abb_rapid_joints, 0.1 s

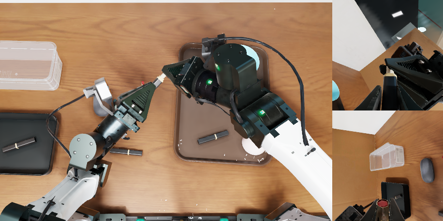R joints 34 80 70 -17 -19 69, 331 37 311, 51 74 -43, -8 -46 -88, 9. L joints -19 73 14 79 27 -66, 297 77 296, 67 -68 30, -58 -22 79, 14. Camera 26 42 908, 34 0 -94, 0 -100 0
T_ROB_R: MoveAbsJ [34.4,79.8,69.6,-16.7,-19.2,69.1], vmax, fine, tool0;
T_ROB_R: g_MoveTo 9.1;
T_ROB_L: MoveAbsJ [-18.7,73.2,14.3,78.6,26.9,-66.1], vmax, fine, tool0;
T_ROB_L: g_MoveTo 14.1;

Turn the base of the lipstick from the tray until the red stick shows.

T_ROB_R: MoveAbsJ [34.5,79.8,69.6,-16.6,-19.1,69.2], vmax, fine, tool0;
T_ROB_R: g_MoveTo 2.4;
T_ROB_L: MoveAbsJ [-18.9,74.2,14.0,79.8,26.4,-26.0], vmax, fine, tool0;
T_ROB_L: g_MoveTo 0.0;
